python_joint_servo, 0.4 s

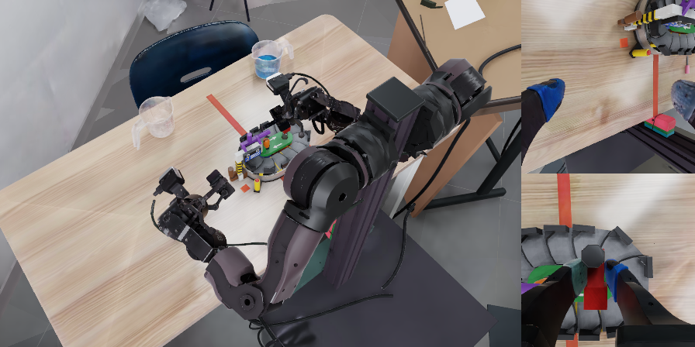R joints 19 1 -29 88 3 -34 -61, 350 -46 117, 55 -2 -84, -2 -100 1, 14. L joints 13 -48 -16 96 -82 -14 66, 239 242 155, 41 -52 -75, -7 -84 54, 92. Camera -261 462 1105, 43 -31 -85, -59 -81 0
right.servo_j([0.334, 0.017, -0.504, 1.528, 0.044, -0.593, -1.061])
right.gripper.move(0.014)
left.servo_j([0.219, -0.830, -0.276, 1.672, -1.426, -0.236, 1.155])
left.gripper.move(0.092)

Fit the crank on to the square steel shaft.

right.servo_j([0.329, 0.017, -0.503, 1.522, 0.048, -0.591, -1.049])
right.gripper.move(0.000)
left.gripper.move(0.093)
